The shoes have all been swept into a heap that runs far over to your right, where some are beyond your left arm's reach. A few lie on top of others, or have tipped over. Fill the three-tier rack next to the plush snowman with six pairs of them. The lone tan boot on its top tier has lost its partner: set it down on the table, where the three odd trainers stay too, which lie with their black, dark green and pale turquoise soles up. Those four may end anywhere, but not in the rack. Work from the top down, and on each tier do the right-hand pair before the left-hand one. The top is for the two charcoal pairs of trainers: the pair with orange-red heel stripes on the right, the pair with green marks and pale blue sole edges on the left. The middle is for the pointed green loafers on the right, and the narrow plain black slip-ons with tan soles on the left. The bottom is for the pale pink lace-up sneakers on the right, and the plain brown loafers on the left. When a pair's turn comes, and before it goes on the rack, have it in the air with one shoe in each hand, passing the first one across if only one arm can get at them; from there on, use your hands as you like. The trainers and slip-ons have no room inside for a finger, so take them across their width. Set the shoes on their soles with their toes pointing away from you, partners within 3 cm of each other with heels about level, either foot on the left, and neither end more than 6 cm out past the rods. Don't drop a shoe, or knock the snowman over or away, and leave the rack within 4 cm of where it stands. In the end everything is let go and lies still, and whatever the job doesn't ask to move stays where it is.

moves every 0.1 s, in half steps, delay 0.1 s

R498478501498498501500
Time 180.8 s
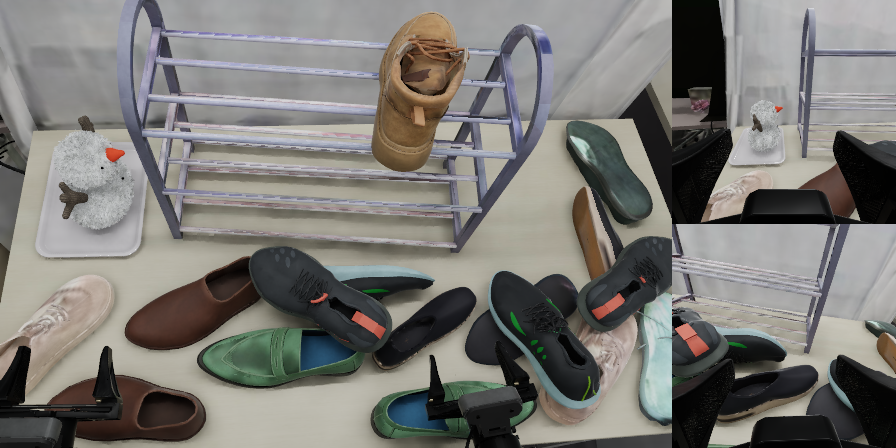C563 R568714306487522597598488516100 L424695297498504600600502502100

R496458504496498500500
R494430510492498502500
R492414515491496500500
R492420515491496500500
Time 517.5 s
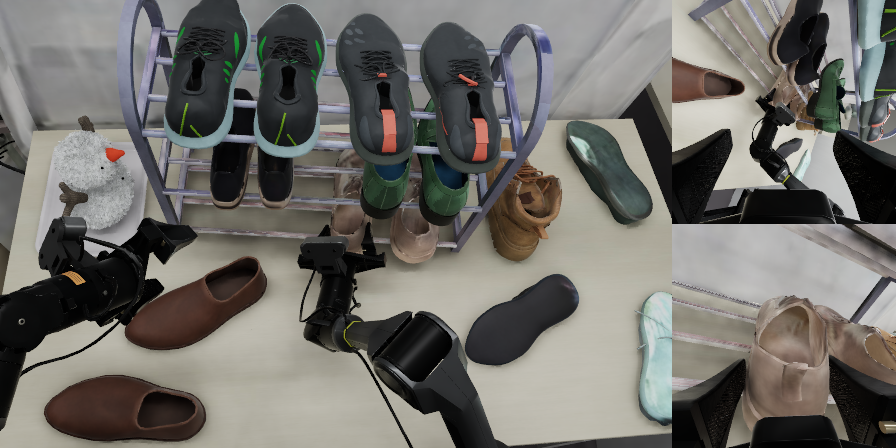C563 R527742372519524595595470488076 L460674322558563552549422540100

R496510502497492515490
R494506501495494507490
R491506500495494503522
R491506500494494501522
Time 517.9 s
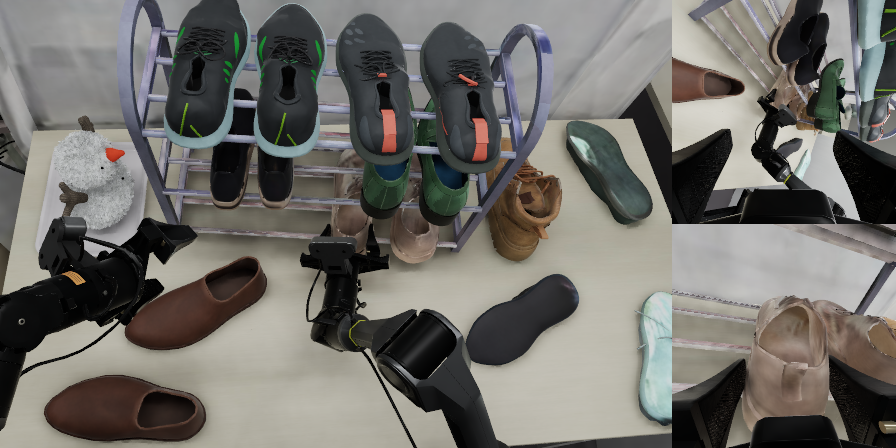C563 R528742372517524595596476488079 L460674322558563552549422540100

R491506500494494501518
R492514497491494500500
R494518496491494500500
R494516496493496499500
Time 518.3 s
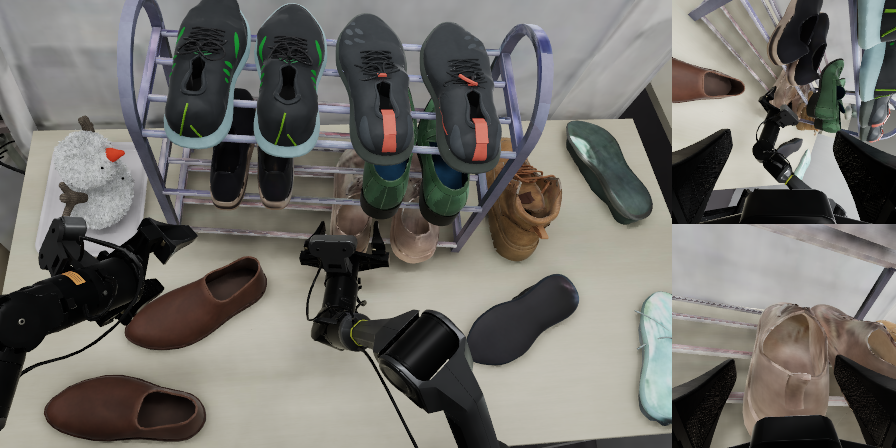C563 R527741373516524596597477490097 L460674322558563552549422540100

R498512496495498498500
R496500479
R494490462
R493482447
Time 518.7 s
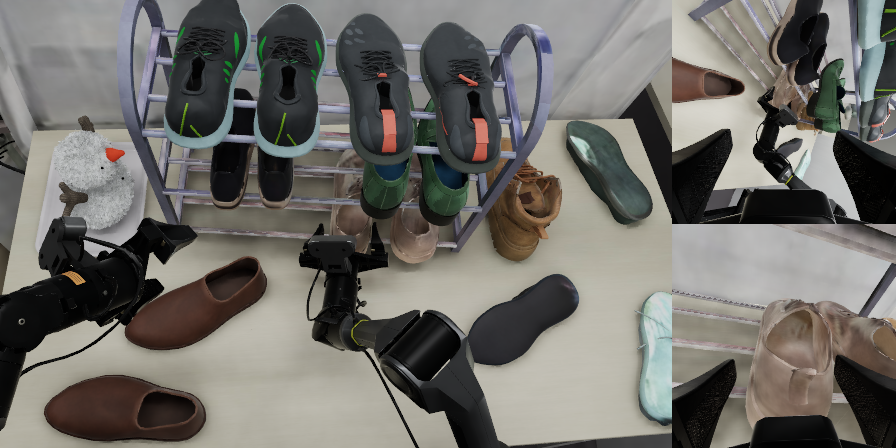C563 R527741371515526595597477491097 L460674322558563552549422540100

R492478444
R494478449
R500482464
R503484470
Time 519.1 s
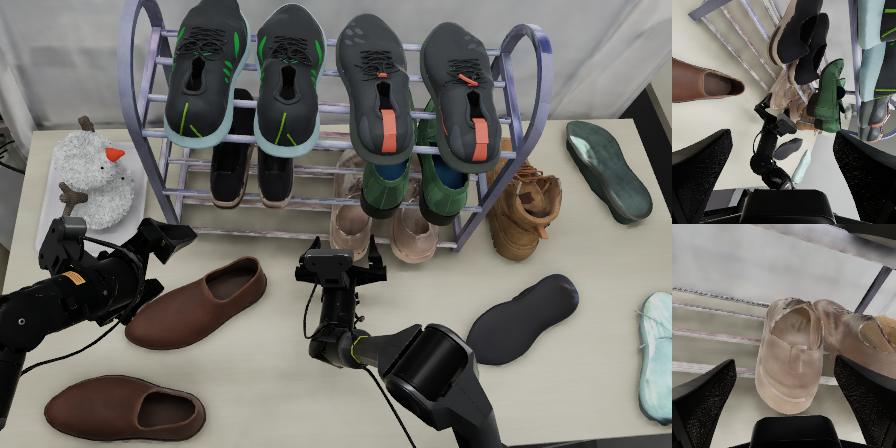C563 R524738363514527595597477492097 L460674322558563552549422540100

R502486472
R503486474
R502488477
R503490479
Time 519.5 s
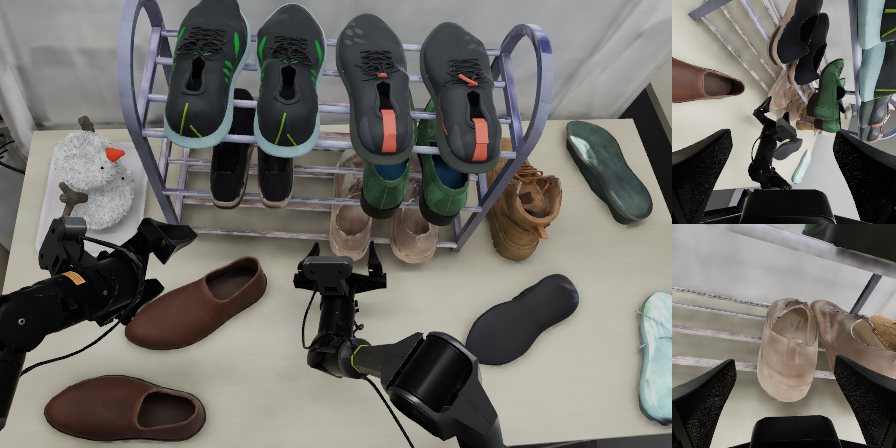C563 R524737359514527595597477492097 L460674322558563552549422540100

R503490479
R503490479
R503490483
R504492489
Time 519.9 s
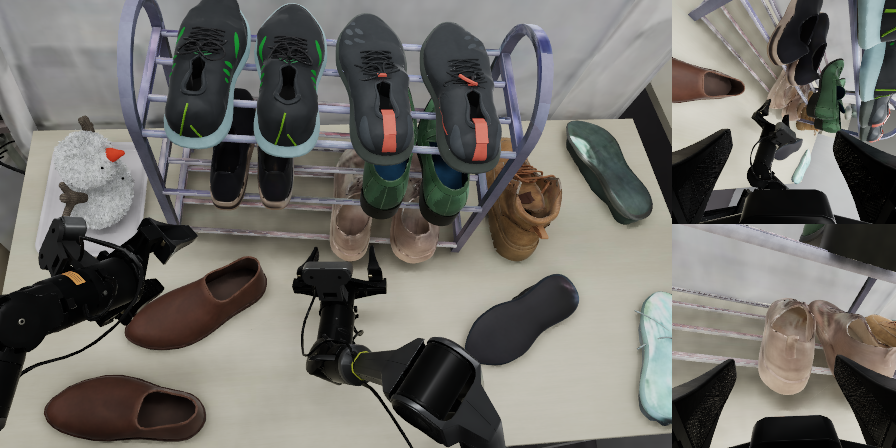C563 R524735357514527595597477492097 L460674322558563552549422540100

R505494493
R504496496
R504496496
R503498496
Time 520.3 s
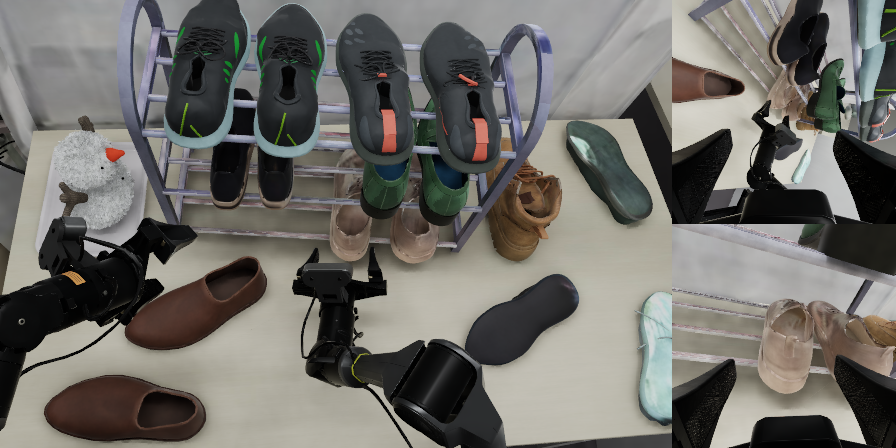C563 R524735356515526595597477491097 L460674322558563552549422540100

hold
hold
hold
hold
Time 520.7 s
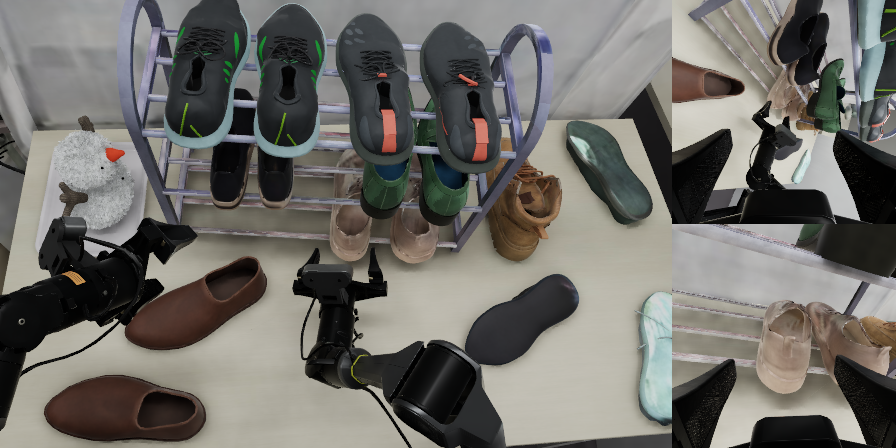C563 R524734356515526595597477491097 L460674322558563552549422540100

R487498496500492500500 L503508505494496496500
R474496493501486502500 L504518512489494492500
R457492486504476503500 L507530519481488485500
R442490482505468506500 L511540526478486480500
R428490474505462509500 L514546529473480473500
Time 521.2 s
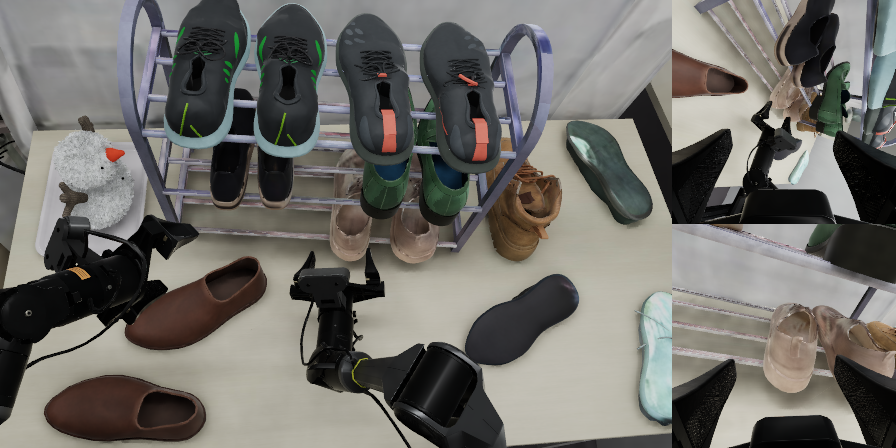C563 R520733354506524597597476500097 L461679325559565549543424549100

R421492468505458509500 L515550530470478472500
R417494459502454508500 L513552529468476472500
R416498453500452509500 L513554529469476473500
R440500465497466508500 L510534520479482481500
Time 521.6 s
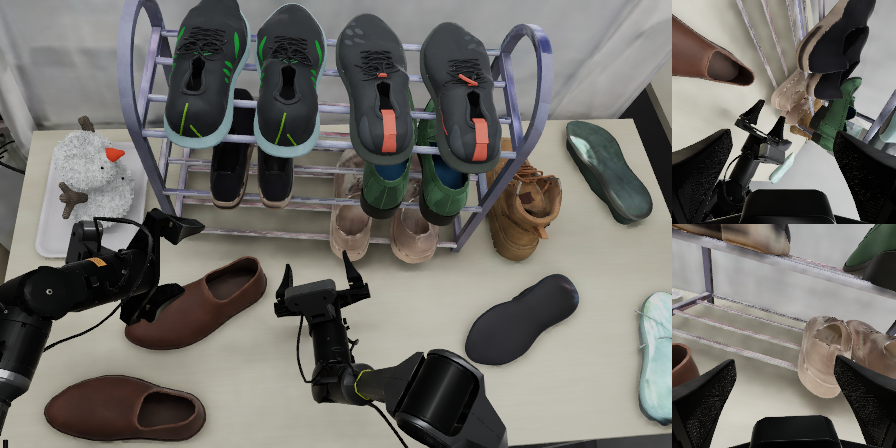C563 R507732348483521596595479522097 L463689329562565545525430567100

R440500461496466506500 L508534516479482481500
R436500454496464506500 L509538518477480480500
R446502460496470506500 L507532514480484483500
R445504454495468507500 L505536515478482482500
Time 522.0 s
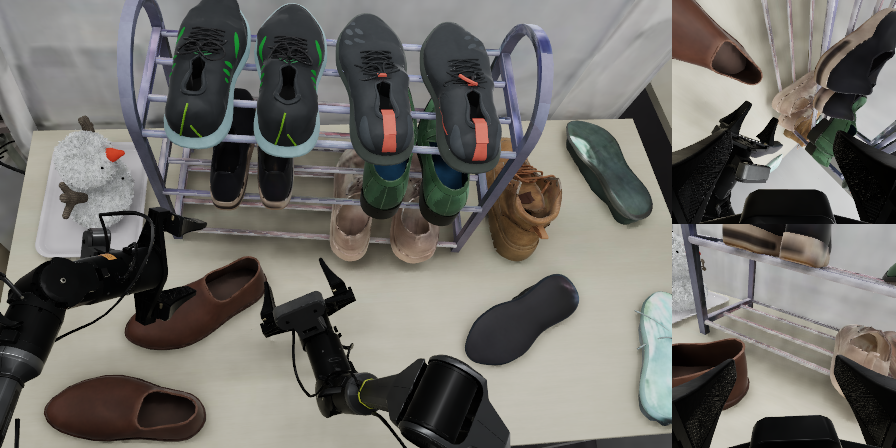C563 R498732341465520591590482539097 L464696332562565543512437577100

R441504445494464505500 L505540515475480481500
R449504452494468505500 L506534512480482483500
R446502447494466505500 L504538512478480484500
R442500442494464505500 L504542512477478485500
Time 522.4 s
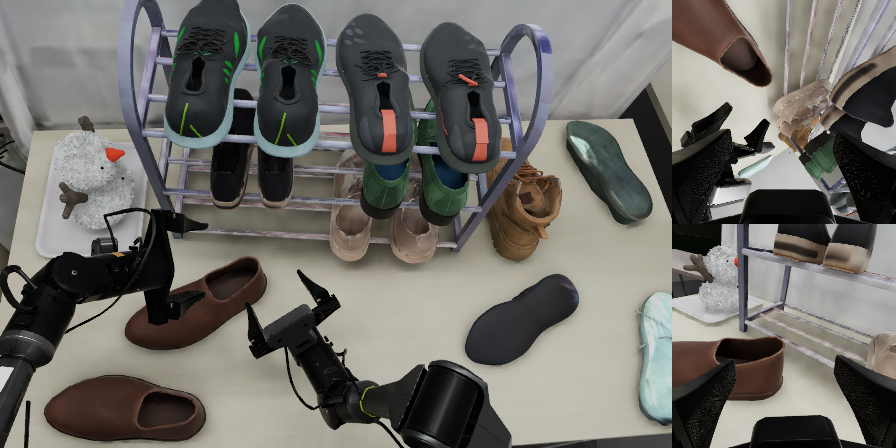C563 R490732334450521584583485554097 L465702334563565541501446584100

R450500449494468505500 L503534510479480486500
R449500443494468505500 L503538510477478485500
R445500436492464506500 L503542510476478483500
R453500443493468504500 L504538507479480486500
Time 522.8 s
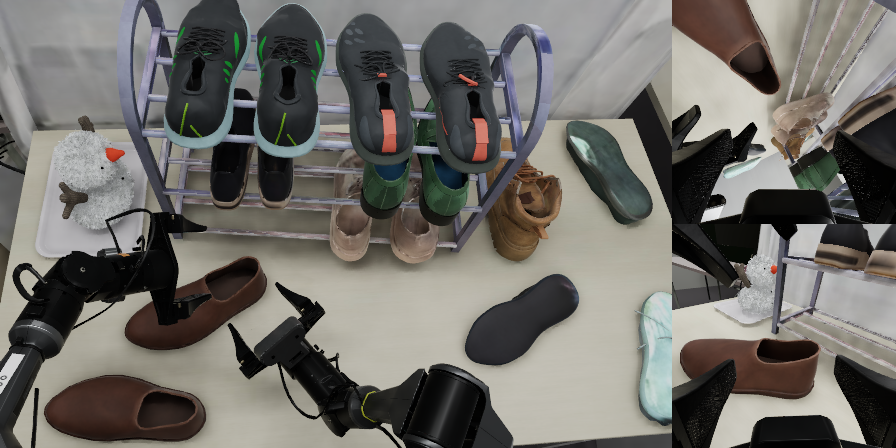C563 R481731325435520573572489568097 L465710335563567540487458590100

R451498439493468504500 L503540505478478487500
R448496432493466504500 L500544504475476486500
R456498439493470504500 L500538504478480488500
R456496435495466503500 L501542502478478487500
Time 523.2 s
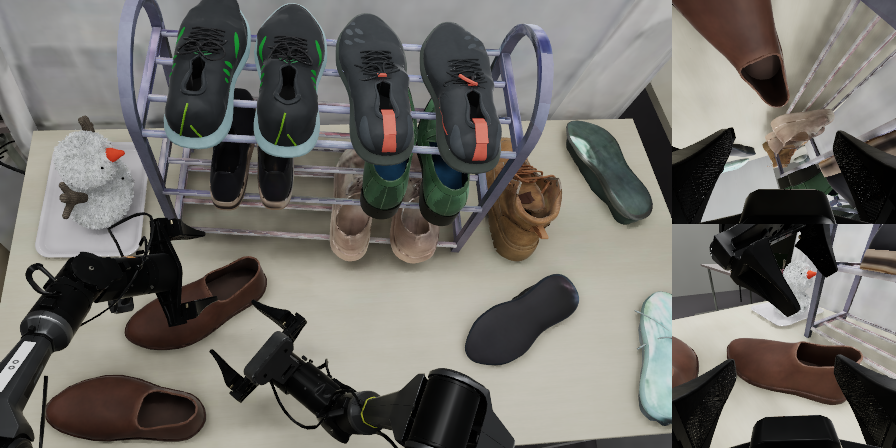C563 R473730314422520560559493580097 L465717336562568538475471592100

R453494430495464503500 L500546500475474486500
R461494441495470503500 L500540500478478488500
R459496436495468503500 L499544498476476488500
R457494432495466503500 L497550499473472487500
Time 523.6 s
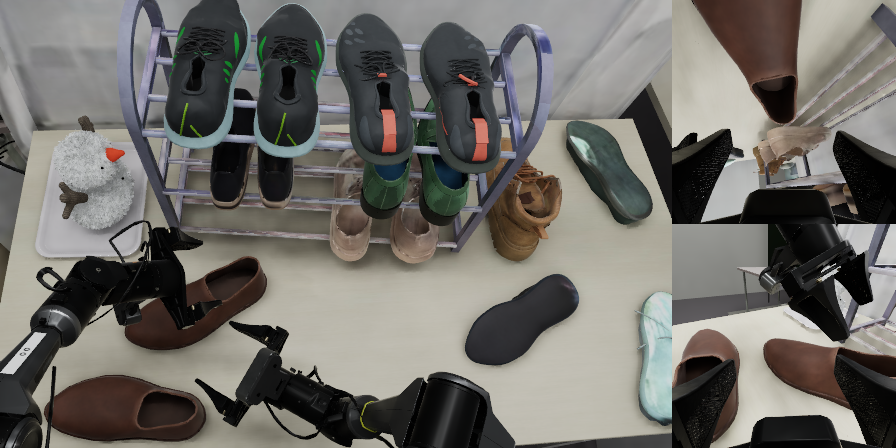C563 R467730304413520545545495589097 L464725336561570537462484591100

R453496425494462501500 L496556496471470488500
R453500425495462498500 L496552496472472489500
R467502447496472497500 L498532496480480492500
R475516459495478494500 L501514497490488494500
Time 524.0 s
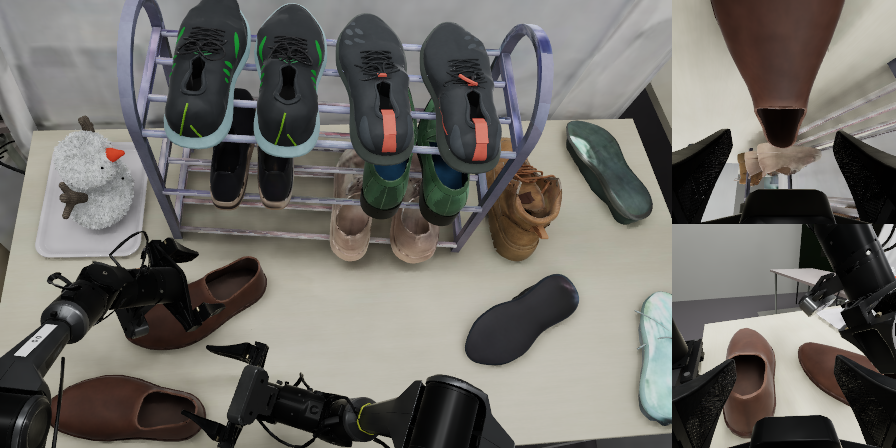C563 R461729292406521526526498596097 L463734336558573536449498586100

R479528468495482489500 L504502498496494496500
R481534471494482488500
R485526479495486491500
R488524486495490491500
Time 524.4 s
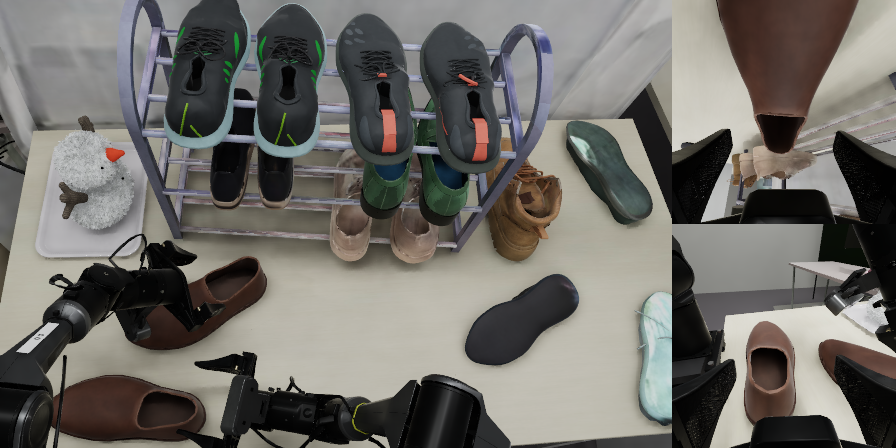C563 R459733286405525517517499599097 L463734336558573536447500585100

R492524493495494491500
R493524495497496490500
R494524496497496490500
R494522496498496492500
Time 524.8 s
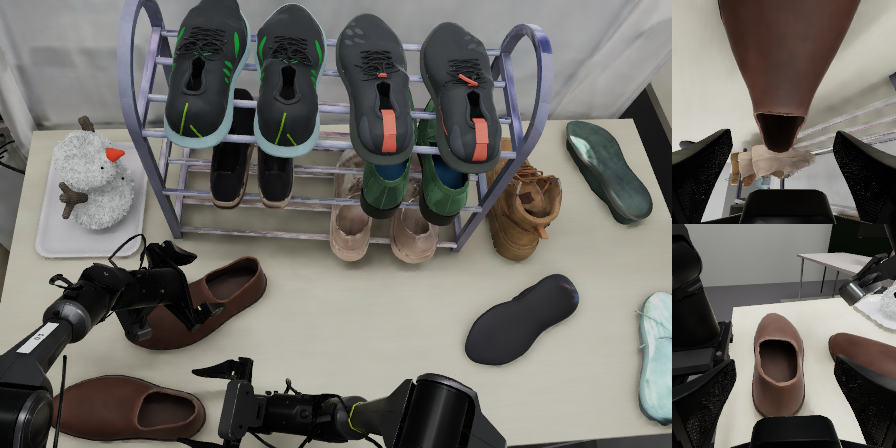C563 R459736285405529514514500599097 L463734336558573537446500584100

R492522497496494493500
R493520499496496493500
R494516501497498495500
R496510504
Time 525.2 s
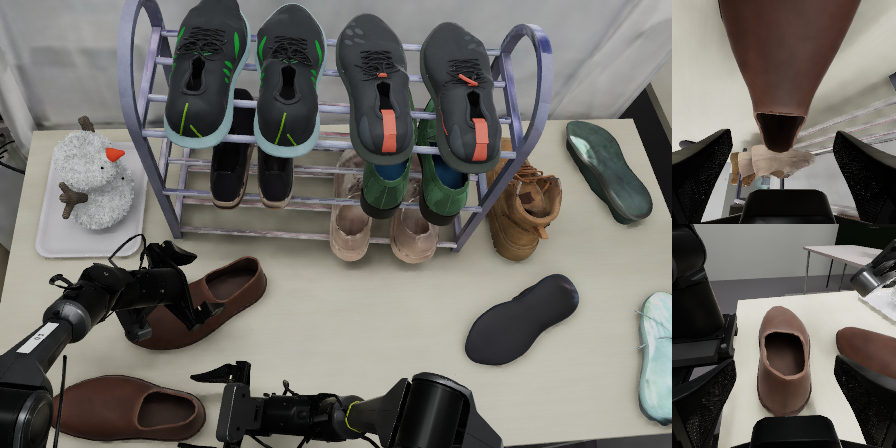C563 R459739283406532510511501599097 L463734336558573537446501584100

R494506505
R494506505
R494504505
R496506504
R496504504
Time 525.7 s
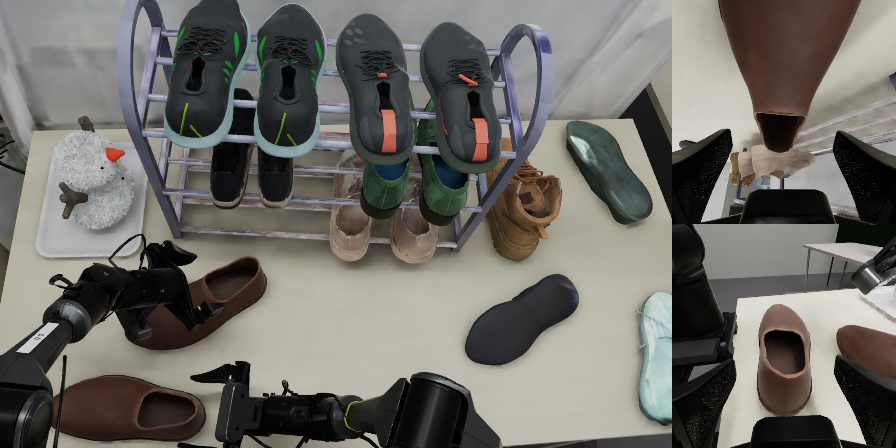C563 R458739283406533510511501599097 L463734336558573537446501584100

R497502504
hold
hold
hold
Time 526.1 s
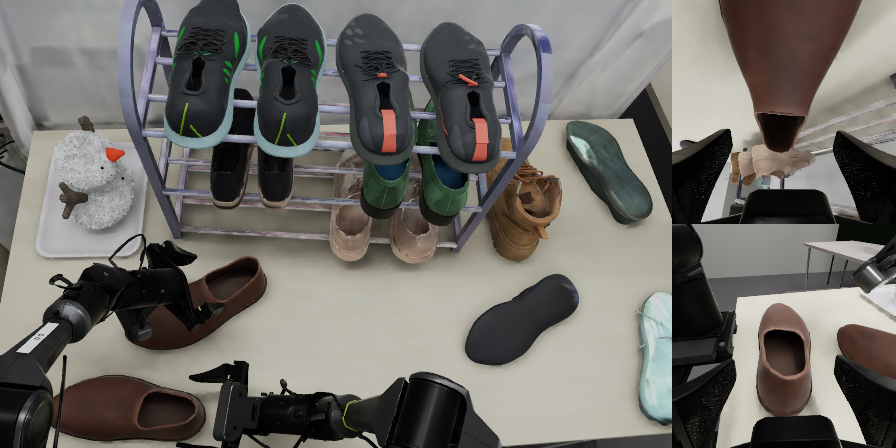C563 R458740283406533510511501599097 L463734336558573537446501584100

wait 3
R494512501 L505514502
R485524501 L509528504
R479534502 L512540505503502501500
R474534502 L512548510
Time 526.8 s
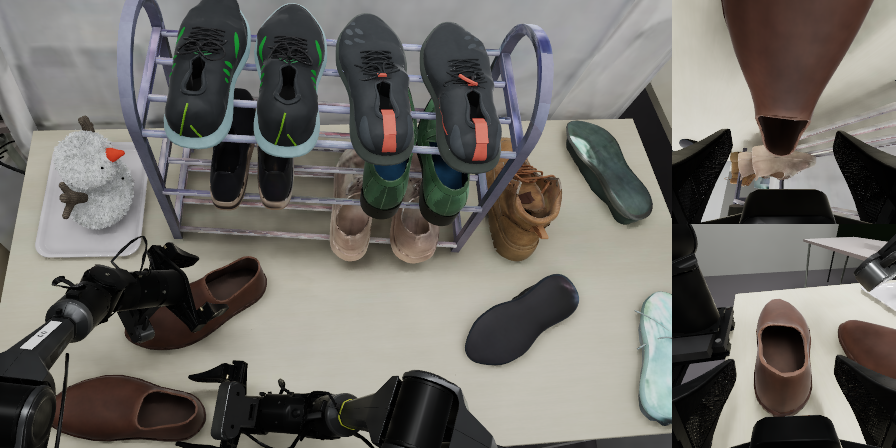C563 R457744284407535510511502599097 L464737336559572536446503584100

R471532501 L511550512
R471532501 L511548512
R471532501 L510548511
R472530498 L510546511
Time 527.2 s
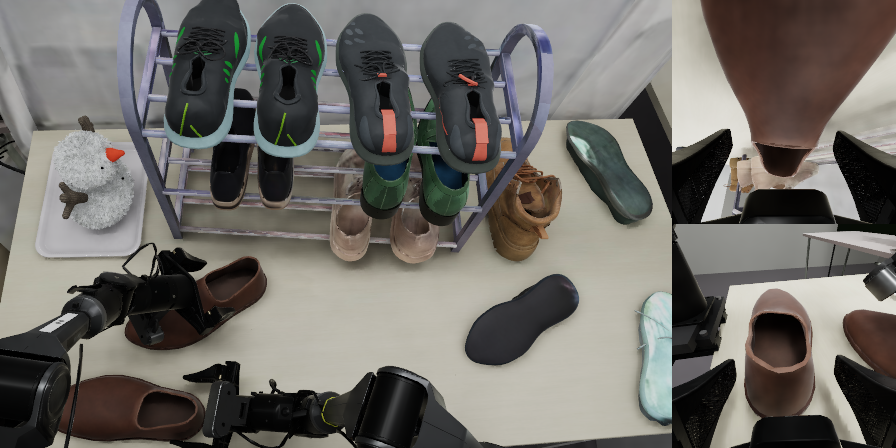C563 R453751285407536511512502599097 L467745337560572536446502584100

R474526497 L507544510
R478522496 L507540510
R484510495 L504526507
R491500496 L500512504
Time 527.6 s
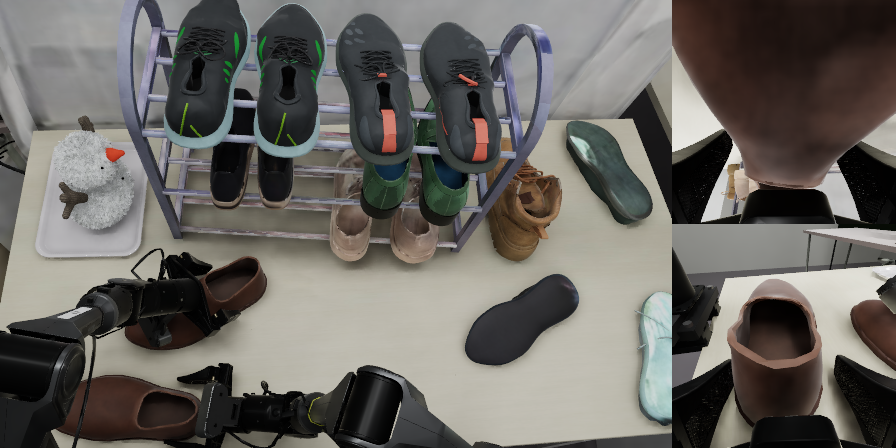C563 R450757286407536510512502599097 L468751338559572536446503584100

R494494496 L497504504
R496490496503498505500 L497504504
R496492496503498505460 L497504504502502504460
R496492496503500505460 L497504504502502504460
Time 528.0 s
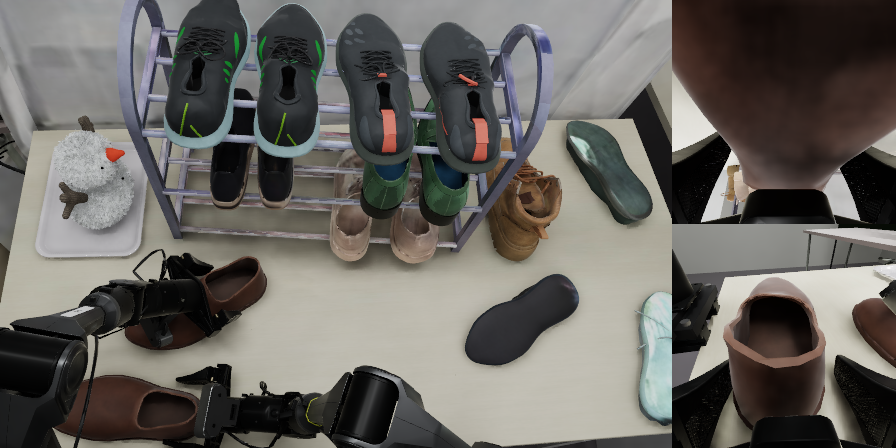C563 R449757285407535510511502599083 L468752338559572536446502584085

R496494497502500504460 L499502503502500504460
R498494501501500502460 L499502503502500504460
R498494501501500502460 L497502504502500504460
R500496500501500502460 L497502504501500502460
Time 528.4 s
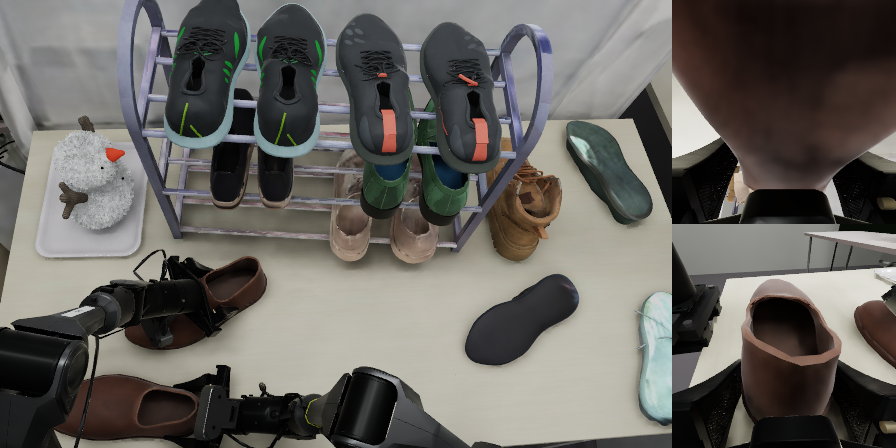C563 R449757285407534510511501599077 L468752338559572536446502584079

R500478500 L499488503
R500462500 L499476503
R500442500 L498460501
R499424498 L498446501
R496412497 L502432504
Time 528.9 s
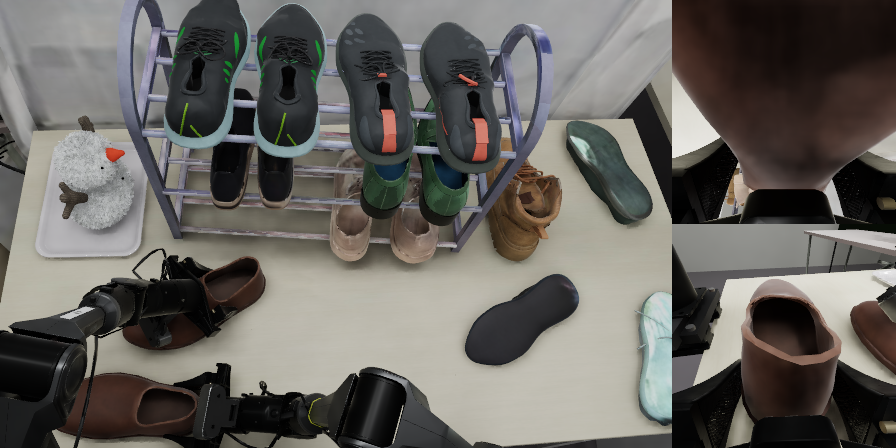C563 R450752286407536511512500599077 L467750337557574535446501584079

R497410495 L505424506
R499414494 L505420506
R501420493 L508418503502502495490
R501444493 L509430500502502495490
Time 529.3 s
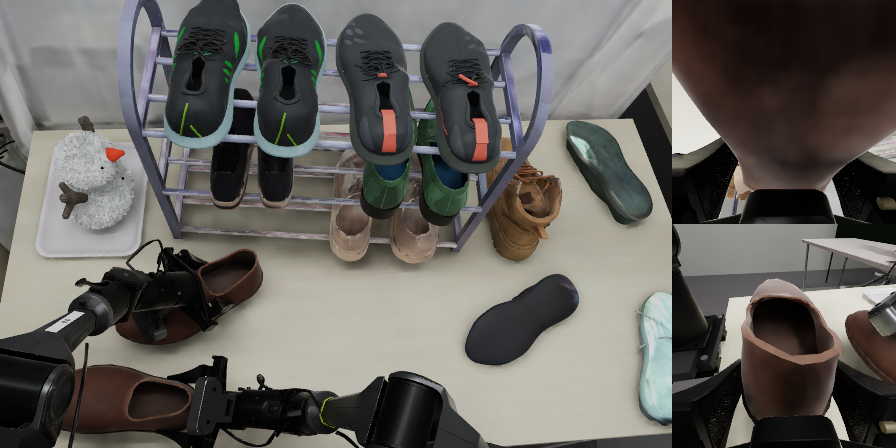C563 R449740286407535512512500599077 L467741338556574536446500584079

R499466494 L508444498
R498480496 L506454499
R498482496 L508458498
R498480496 L508458498
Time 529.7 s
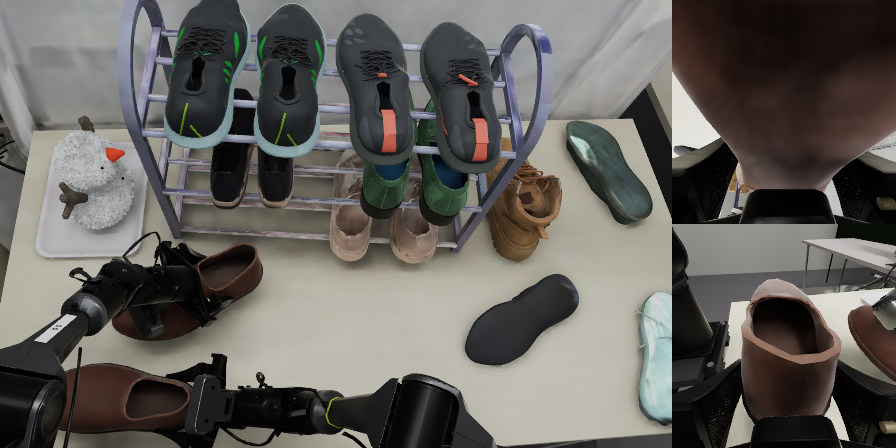C563 R449738286407536511512500599077 L467736338556574536446500584079

R498478496 L507458501
R498482496 L507464501
R499488498 L507470501
R499494498 L506474499
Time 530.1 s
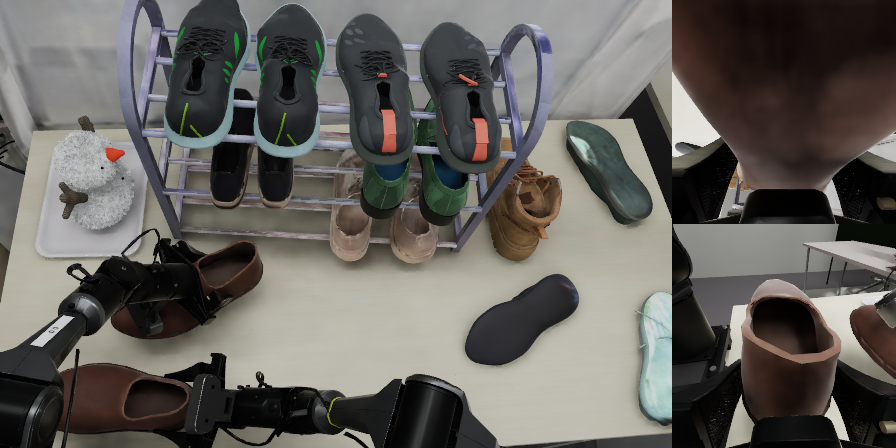C563 R449736285407534511512501599077 L467734338556574536446500584079

L506474499
L506474499
L507474501
L505480502
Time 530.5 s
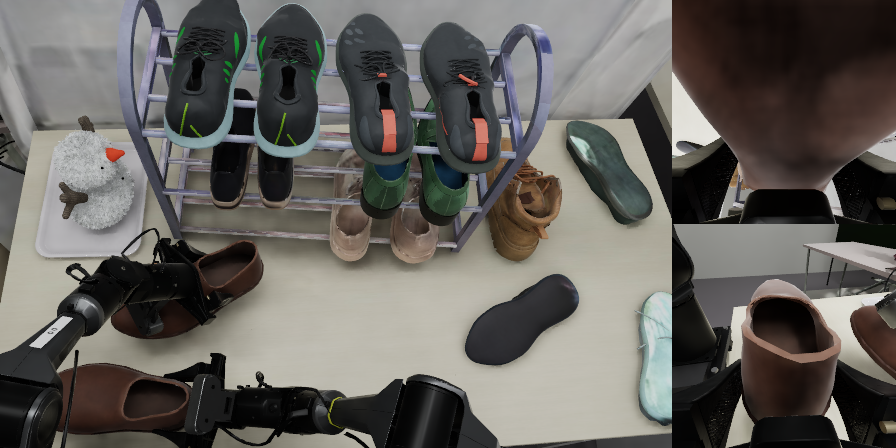C563 R449735285407534511512501599077 L468733338557573536446500584079

L503488501
L500494500
hold
hold
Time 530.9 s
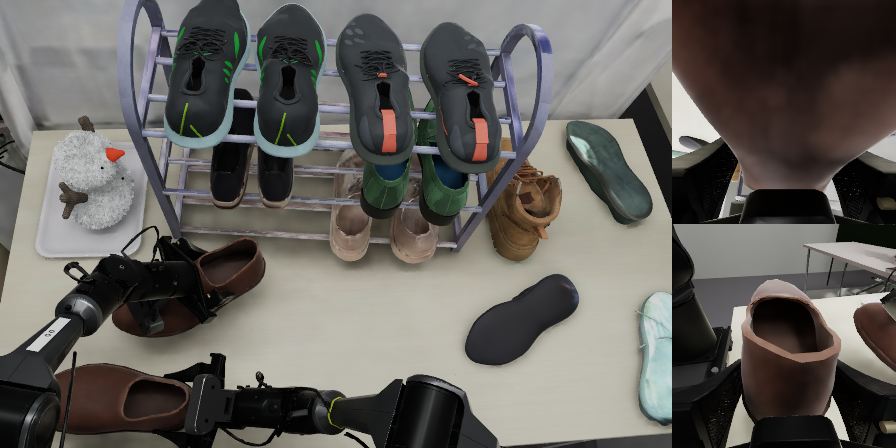C563 R449735285407534511512501599077 L468731338558573536447501585079

hold
R498502496495500494490 L506478504506504499490
R497506495489500488490 L512454505513506498490
R497508495486502482490 L518432504521510496490
R497504499485504479490 L521420503524510495490
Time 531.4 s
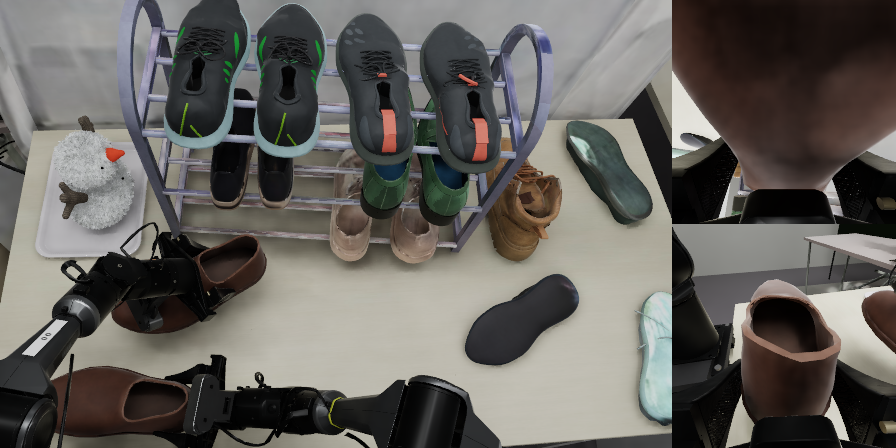C563 R449737284409540509512505599077 L469725339560570539448496585079

R498502501487504479490 L522426500522512495490
R502500508489508479490 L523422497522512495490
R505500513494512479490 L523418497524512495490
R506500517494514479490 L521418496525512496490
